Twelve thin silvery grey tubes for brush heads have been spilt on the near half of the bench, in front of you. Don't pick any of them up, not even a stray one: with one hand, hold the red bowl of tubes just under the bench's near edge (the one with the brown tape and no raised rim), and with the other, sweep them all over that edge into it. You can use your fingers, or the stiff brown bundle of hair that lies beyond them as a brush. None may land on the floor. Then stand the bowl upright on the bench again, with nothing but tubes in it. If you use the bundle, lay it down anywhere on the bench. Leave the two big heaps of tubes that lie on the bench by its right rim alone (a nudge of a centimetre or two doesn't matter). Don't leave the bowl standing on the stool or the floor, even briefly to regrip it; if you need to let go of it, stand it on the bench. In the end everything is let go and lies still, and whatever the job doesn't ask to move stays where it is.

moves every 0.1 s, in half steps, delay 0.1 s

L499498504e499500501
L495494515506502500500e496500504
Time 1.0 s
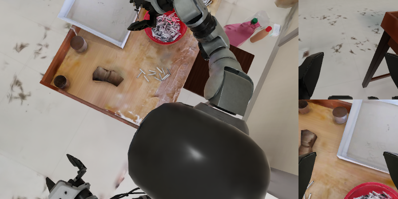C581 R485630332422563506508500600082e545622305 L432650222430531564567497574082e510645195

L491488534511504503500e491502508
L489480555521506505500e486502514
L487472576528508506500e483504520
L487464593535510505500e477504525
L490456607538510502500e473502529
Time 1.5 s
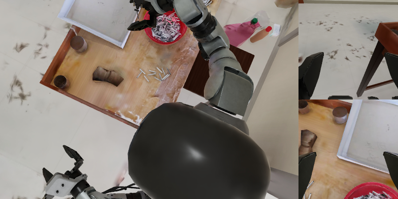C581 R485630332422563506508500600082e545622305 L429646232431520569569490572082e506646198

L494450617542512501500e470500532
L501444627544512497500e468498536
L509442636547514491500e464496540
L517440642547516485500e464494543
L527444643544518480500e461490546
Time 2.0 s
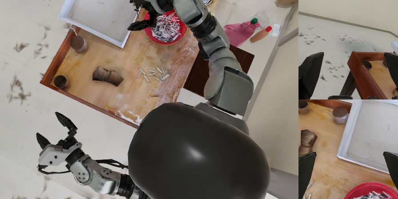C581 R485630332422563506508500600082e545622305 L428636256435501576572469562082e500645205

L541448646539520474500e462486547
L551458645530520468500e464482549
L565468645520522464500e464478552
L578482641512522461500e467476552
L587498630499522459500e469472552
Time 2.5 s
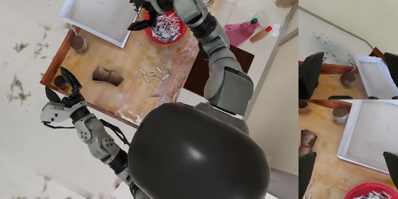C581 R485630332422563506508500600082e545622305 L436627286444495583569442543082e492642215

L596516619488520459500e472470549
L603534604475520463500e475466549
L600550584465514467500e478464546
L598564564457512472500e479462545
L584572541449506479500e482462542
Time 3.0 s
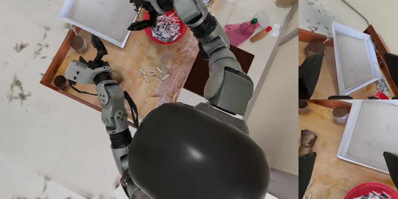C581 R485630332422563506508500600082e545622305 L456633309457522588558432545082e486635226

L572578520444500485500e487462541
L555578500442494492500e489460538
L536576479441488496500e491462534
L516568465442484503500e492464530
L504554458445480506500e495464530
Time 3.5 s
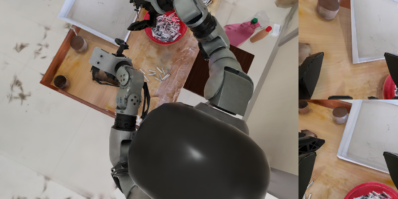C581 R485630332422563506508500600082e545622305 L469651309456562565550457575082e483627234

L490542449449478510500e497466525
L483528447456476512500e497470523
L477520450462476512500e498474518
L477508456469478514500e500474517
L478500463476480512500e500478514
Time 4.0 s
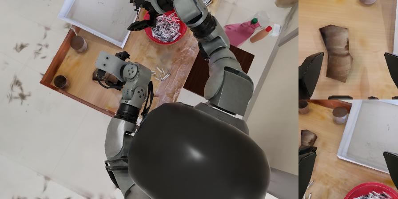C581 R485630332422563506508500600082e545622305 L467658299443574536540486591082e482622238

L479496473483484511500e500484511
L485494484490490507500e501488507
L490490496496494504500e500492506
L494488503
L494486506
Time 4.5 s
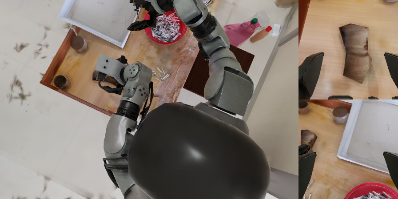C581 R485630332422563506508500600082e545622305 L464659294438575523533499594082e482620240

L494486506
L493486507
L493486507
L493486507
L496486507
L496486507
L494486508
L496486507
L496486507
L496488507
L496486507
R501500501e500500500 L496486507
R501502504506498497500e503498503 L496486507
R503506511513496493500e506494503 L496486507
R505510520520494486500e510488507 L494486508
R507512524526492483500e513484507 L497490506
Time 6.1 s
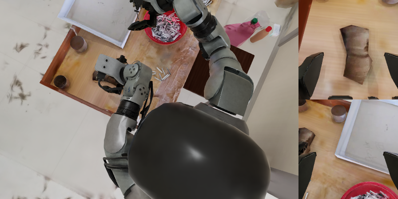C581 R485631333424564508506495600082e546621306 L464658294437574522533499595082e482619240

R508516528531490481500e517482509 L497496503
R509518533536486477500e517478509 L499496501
R509516538540484475500e518474510 L499498501
R509518538541480474500e520470512 L497498503
R511518540546478472500e521468510 L497496503
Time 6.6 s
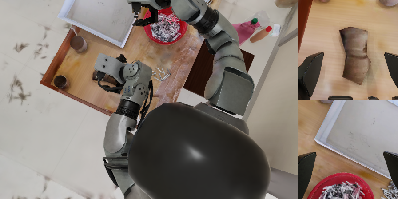C581 R487634340434573519494470595082e549617308 L464658295437574523532499595082e482619240

R509520538546474472500e521464510
R511522537544470471500e520462509
R512522536543466472500e520458509
R514526529540464472500e518458507
R518526524537462472500e517456506
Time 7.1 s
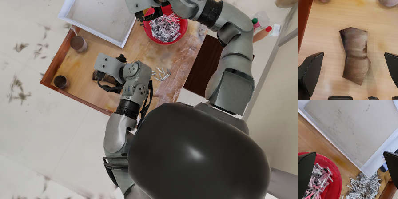C581 R490640348447578532462444573082e554608310 L464658295437574523532499595082e482619240

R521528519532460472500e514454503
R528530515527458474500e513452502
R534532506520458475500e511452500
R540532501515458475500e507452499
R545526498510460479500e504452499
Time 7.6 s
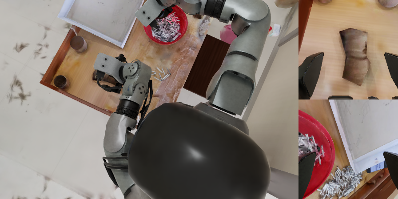C581 R496646350453582533433443547082e557598310 L464657295437574523532499595082e482619240

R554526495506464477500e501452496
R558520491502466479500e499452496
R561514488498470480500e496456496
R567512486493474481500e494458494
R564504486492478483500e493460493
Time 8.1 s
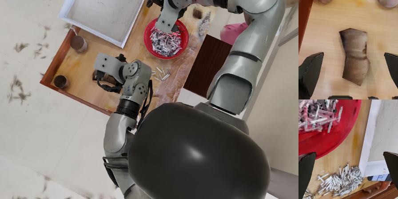C581 R508652347460589522414455523082e557588309 L464657295437574523532499595082e482619240

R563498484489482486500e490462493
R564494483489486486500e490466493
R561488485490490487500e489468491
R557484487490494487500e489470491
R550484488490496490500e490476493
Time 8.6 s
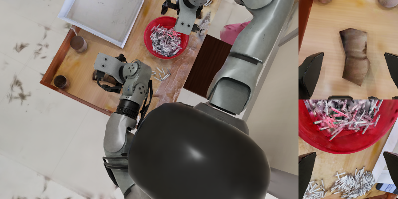C581 R521652342468594510406467513082e555580308 L464657295437574523532499595082e482619240

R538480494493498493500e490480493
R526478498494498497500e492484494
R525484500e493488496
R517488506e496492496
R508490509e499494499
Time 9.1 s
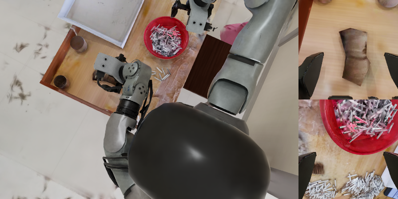C581 R528649338472596502405472512082e554576307 L464657295437574523532499595082e482619240

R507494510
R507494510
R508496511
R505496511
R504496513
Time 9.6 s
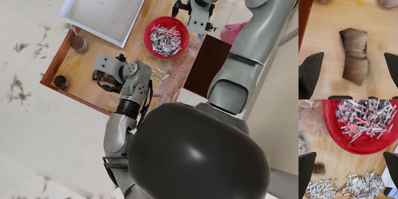C581 R528649338472596502405472512082e553576307 L464657295437574523532499595082e482619240

R504496513
R504496513
R504494513
R504494513
R504496513
R504494513
R504494513
R504494513
R507496507504502496460 L500504500500502500492
R508500500504502493460 L499508501500502500492
R512508483502500487464 L497516503500504500495
R516514473500500483483 L493526501500504500500
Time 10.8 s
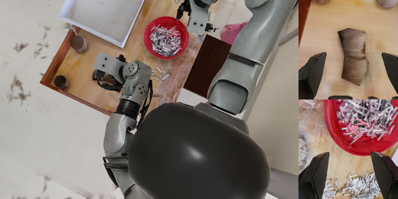C581 R528649336474597502404474511044e553575306 L463658295437574524533498594074e483619240

R519518462500500480494 L494534503499508499500e516526493
R522524457500500477500 L493538504499508501500e520528495
R520530464500502480500 L490534507500506503500
R516534476500502486500e513510504 L487532507500504506500
R510534493503502492500e521524510 L494534503
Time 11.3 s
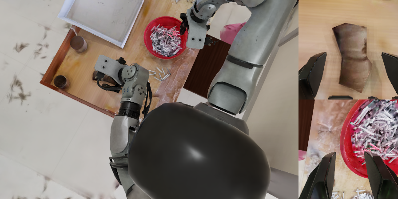C581 R530654327487599499401487509033e551572305 L463665297439574527538498593074e486622240

R513538502504502493500 L496534499
R521536510504502490500 L496526496
R515532513506502494500 L497518497
R510520516 L499510496
R510512516506500497500 L500506497
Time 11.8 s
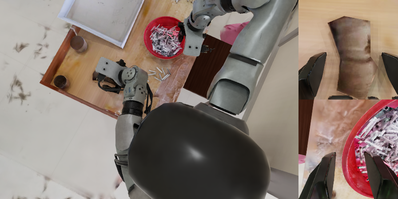C581 R530662325488599498401488510033e555578307 L462670297439574527538498593074e489623241

R510506513 L501504499
R510502513
R508500511503502497467 L501504499499502501460
R510500510503502497467 L501502499500502500460
R508500509503502497481 L501502499500502500460
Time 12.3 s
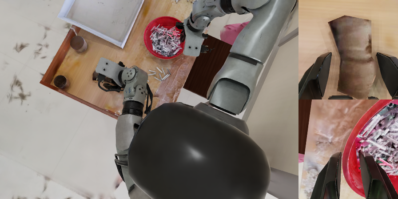C581 R531663325489599499401489509012e555579308 L462670297439574527538498593050e489623241

R506500509 L503502500500502500460
R507500510 L501504499499502501465
R506500509 L500504497499502501465
R506500509 L501504499499502501465
R507494510 L503498497
R508488509 L503494497
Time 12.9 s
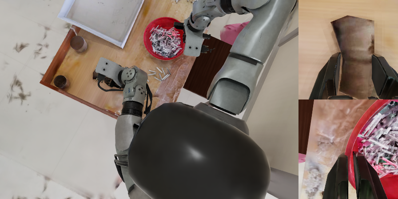C581 R531664325489599499401490509005e555579307 L462670297439574527538498592036e488624240

R524480516 L511484500500512500490e488514484
R535472522 L516478502500520500490e478516477
R555474533 L520470503500532503490
R563476542 L528468506500540503490
R559484538 L531480506501538501490
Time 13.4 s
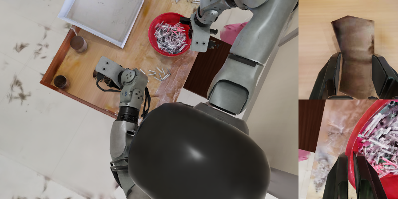C581 R536660328489599499401489509005e554575306 L463666297442574534549498587035e484625237

R550488535504502496496 L530490505500530500490
R532492525 L523498503500518497490
R521494516 L513502499500508497490
R514496512 L506502497
R514496512 L504502499
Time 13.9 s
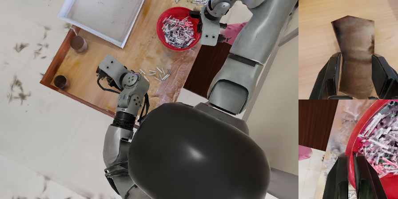C581 R542658331488599499401489509005e554576306 L467664298448574543562499578035e480625234

R514496512 L503504497
R514496512 L503504497
R513496513 L503504497
R513496513 L503504497
R513496513 L503504497
R511496512 L503504497
R513496513 L503504497
R511496512
R511496512
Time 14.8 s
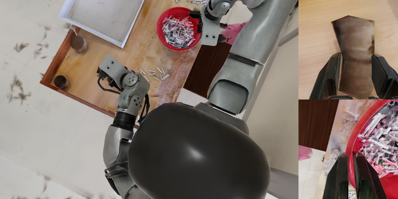C581 R542658331489599499401489509005e554576306 L467664297448574543563498578035e480626233

R511496512
R511496512
R521496507 L501500501500504500490
R530496502 L503500500500508500490
R551498484 L507500502500520500490
R566500470 L514500503500530500490
R593502455 L521498505500540500490
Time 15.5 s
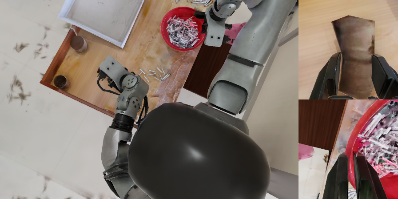C581 R547658330489599500401489510005e553574306 L468665297451574546568498574035e479626232

R603502448 L527496508500546500490
R613500444 L527494508500550500490
R617500443 L527496508500552500490
R613504441 L527496505500550500490
R609510440 L527496505500550500490e482486487
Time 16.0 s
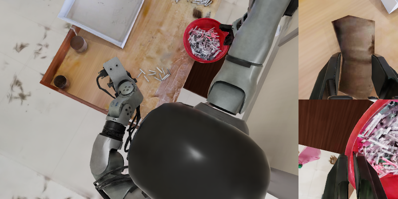C581 R567659320487599501401487510005e553574305 L472665297470575560588497547035e473623227

R593524438 L525496506501550501490
R582534438 L518494505500550503490
R559548443500498494496 L517492506503550503490
R545558446500498492496 L521496505501550501490
R528570448499500493496 L517498503500542503490
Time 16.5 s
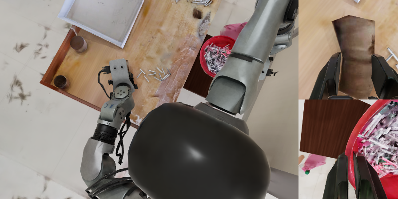C581 R580668307486599501402486510005e561583306 L478665298496575567599496511035e469619225

R519572454499500490496 L511496503500536503490
R505572456499500493496 L501498501500524503490
R496570462500498494496 L496498501500516503490
R489558463499498493496 L493496504501508501490
R484544469499498493496 L489492505
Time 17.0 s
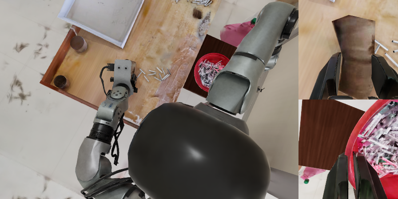C581 R577687298487599501401487510005e567596305 L482665297512575565599495487035e468616226

R474526470499498493496 L489492505
R464516463496500496496 L489492505
R457506461496500496496 L489492505
R455502460 L489492505
R454498458 L489492505
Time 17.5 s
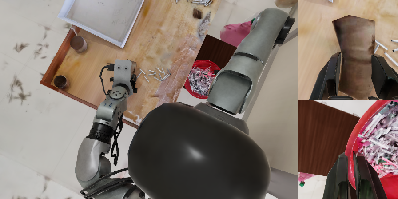C581 R568691295488599503401488509005e567601305 L482665297513575565599495486035e468616226

R454496458 L489492505
R454496461 L490494504
R457496461 L493494504
R465496464 L494496503
R471496467 L496496501
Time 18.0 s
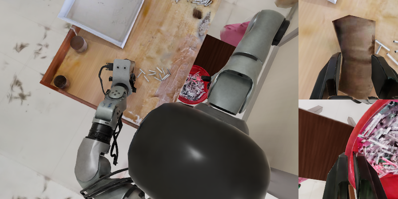C581 R557691290489599503401489509005e566603305 L481665298512575566599496487035e467616226

R481496471 L497498503
R486496474 L499498501
R495496480 L500496503
R499498482 L500496503
R503498483 L501496501
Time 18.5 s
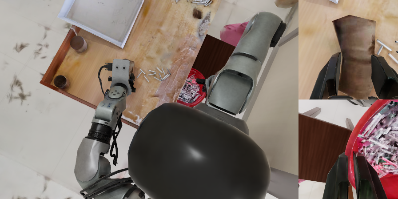C581 R553690287490599503401490509005e565604305 L481665298511575566599496487035e467616226

R503498483
R502498484
R502498484
R503498483
R503498483
R503498483
R503498483
R503498483
R503498483
R503498483
R503498483 L499506501500498500490
R503498483 L500510503500496500490
R503498486 L499520504500492500490
R503498486 L501530504500488500490
R503498486 L503534503499486501490
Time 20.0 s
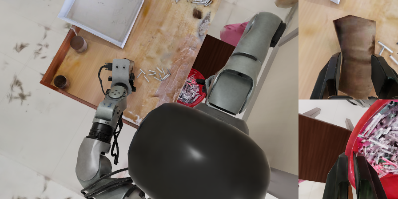C581 R553690287490599503401489509005e565604305 L481666298510574566599496490034e468617226

R504498487 L503534503499486501490
R504500487 L514526500500490503490
R504500487 L524520499501494501490
R504500487 L545510498
R506498489 L562508495
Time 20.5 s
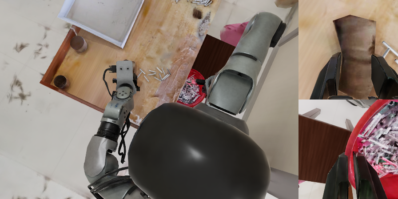C581 R553690287490599502401489509005e565604305 L482670299502574567600498499034e471621227

R504498490 L575508491497506497490
R506498489 L578510489497508497490
R506498489 L579510487497508497490
R504498490 L581508489497510497490
R504498490 L581510486496510499490
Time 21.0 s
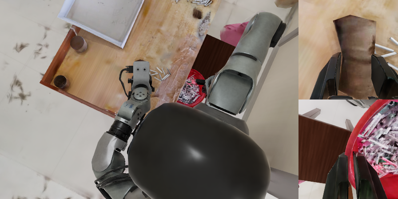C581 R553690287489599502401489509005e565605305 L497670299504573568600499495034e475625229

R506498489 L582508484496512499490
R506498489 L581508483497514497490
R504498490 L578508480497514497490
R506498489 L577508481497516497490
R506498489 L575508480497516497490
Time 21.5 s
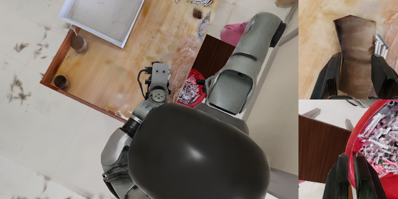C581 R553690287489599502401489509005e565605305 L510670297509573567599499488034e480627231

R506498489 L567508483496516499490
R506498489 L563506481497516497490
R506498489 L558506483497516497490
R504500490 L555506483497514497490
R503500494 L555506483497514497490
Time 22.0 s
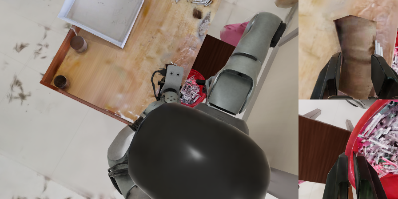C581 R553690286490599502401490509005e566604305 L521670295515574566598498479034e483628233

L551506481499516499490
L543506484499516499490
L538506485499516499490
L531504486496514499490
L523500489497512500490
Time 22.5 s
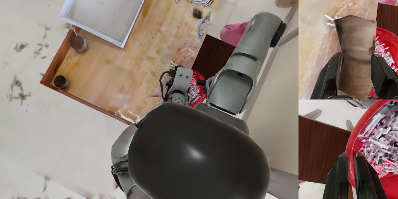C581 R553690286490599502401490509005e566605305 L528670293521574564596498471034e485628234

L510490493499510499490
L501480499500508497490
L477476511499506496490
L457476519499506496490
L430482531496504496490
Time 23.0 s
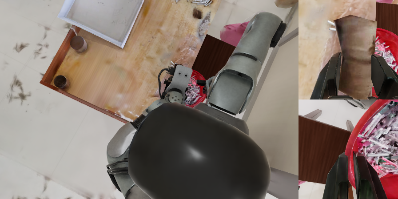C581 R553690286490599501401490509005e566605305 L525667295524574563594500465034e482625235

L416490540497504494490
L402494545
L396496548500502497490
L406496546
L412498541500502500490
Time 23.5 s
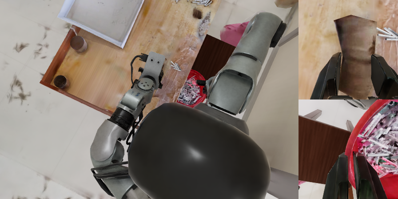C581 R553690286490599501401490509005e566605305 L503664304527574561593497463034e475616236

L433500529
L453502520
L479506510
L490504504
hold
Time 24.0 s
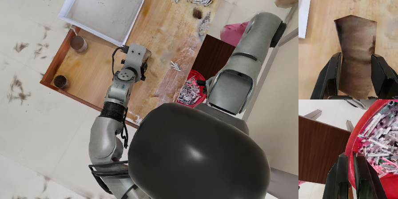C581 R553690286490599501401490509005e566605305 L493664309527574561593496463034e476613238

hold
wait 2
R501500501 L510504502
R501500504 L518504505
R505500511 L539506509500498500490
R508500520 L555512511499494499490
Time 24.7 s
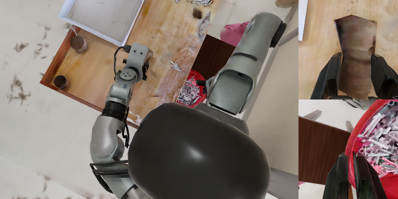C581 R553690286489599501401489509005e566604305 L495664309527574561593498462034e477614239

R511500528 L569518511497492497490
R512500530 L573520513499490496490
R511500531 L561524508497490497490
R509500533 L542530504499490499490
R508500531 L526530498497494500490
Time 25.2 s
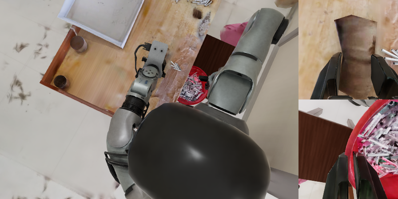C581 R556690290490600500401490509005e565602306 L510667312525574563594498466034e485617243

R507500530 L521526493
R504500524 L529518486500502500490
R502500520 L540512481
R500498514 L557508473499508499490
R498498513 L563508467496508499490
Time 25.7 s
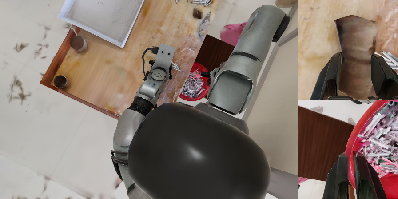C581 R558690293490600500401490509005e564600307 L515670311523573564594499467034e488620243

R497498511 L566508467496510499490
R498500510 L568508464494510497490
R497500511 L563508467496508496490
R498498510 L556508468496508496490
R498498510 L553506471494508497490
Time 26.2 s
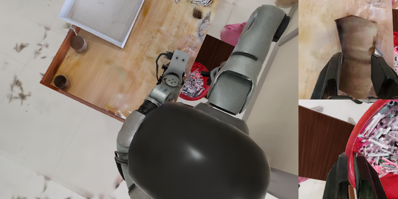C581 R558690294490600500401490509005e564600307 L526670307526573563593500463034e490622242

R498498510 L550506471494508497490
R498500510 L544508474494508497490
R498500510 L539506477496508496490
R498498510 L531504481496510496490
R498498510 L526502483494510497490
